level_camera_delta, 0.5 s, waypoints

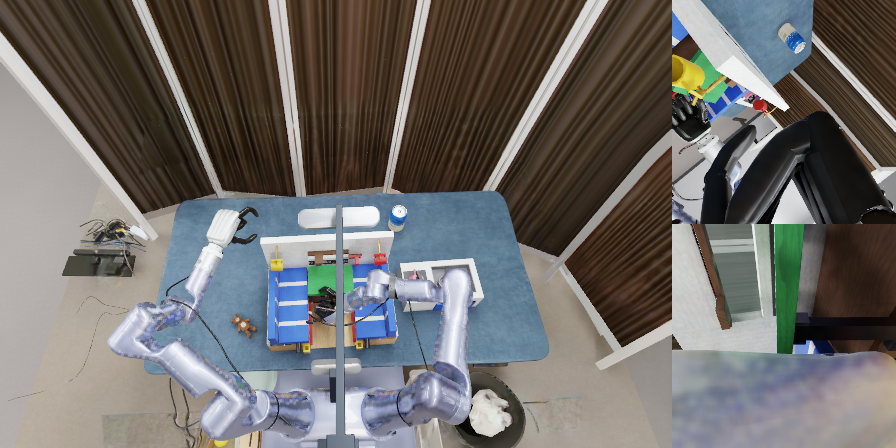R -52 1234 467, -49 25 84, 3 96 -27, 10, tips -16 97 115, -32 108 141, -31 77 88, -46 80 76, -61 81 63. L -241 1012 589, 87 45 22, 11 -61 78, 52, tips 22 87 123, 42 131 141, 32 81 73, 48 82 65, 64 82 55. Camera 1389, 0 86 51, 100 0 0

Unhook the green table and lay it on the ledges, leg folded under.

R497482487543496502490t500500500i500500500m500500500l500500500 L500500500500500500503t500501499i500499500m500500500
